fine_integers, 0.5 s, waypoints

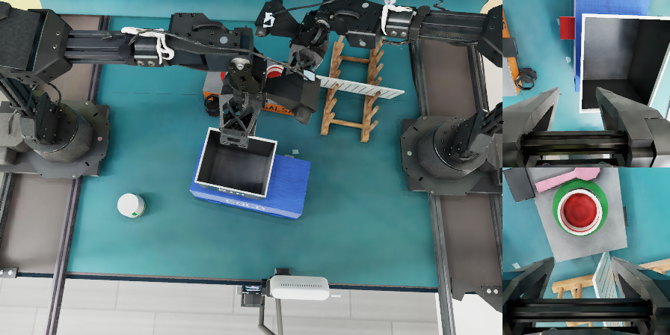R 154 -89 125, 6 14 -99, 93 -38 0, 65. L -25 27 235, -8 0 -100, -99 14 8, 40. Camera -277 6 836, 27 0 -96, 4 -100 1
15367,-8931,12532,-25336,-17057,-1887,6480,-2473,2693,23504,20196,-23251,-805,3971

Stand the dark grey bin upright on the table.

15600,-8270,12768,-25207,-16943,-2145,6480,-2828,2450,23971,19884,-23233,-402,3952
